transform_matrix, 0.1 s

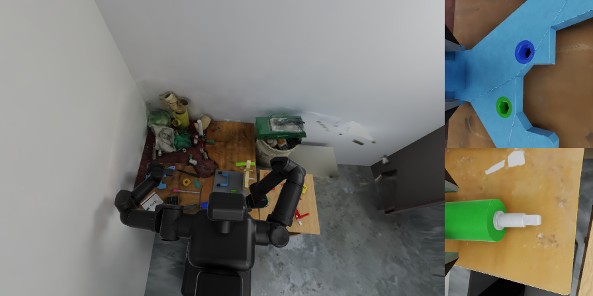R 183 -114 59, -5 25 -97, -99 -17 1, 64. L 338 555 52, -8 45 -89, -98 -18 0, 52. Camera -85 14 1424, 47 2 -88, 9 -100 2
right matrix: 0.164 -0.985 -0.050 0.183 -0.952 -0.171 0.253 -0.114 -0.258 0.006 -0.966 0.059; gripper: 0.064
left matrix: 0.161 -0.983 -0.084 0.338 -0.873 -0.182 0.452 0.555 -0.460 0.001 -0.888 0.052; gripper: 0.052

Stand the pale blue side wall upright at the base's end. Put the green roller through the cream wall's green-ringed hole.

right matrix: 0.163 -0.985 -0.049 0.184 -0.952 -0.170 0.254 -0.113 -0.259 0.005 -0.966 0.051
left matrix: 0.160 -0.983 -0.089 0.336 -0.874 -0.183 0.450 0.556 -0.458 0.006 -0.889 0.046; gripper: 0.048
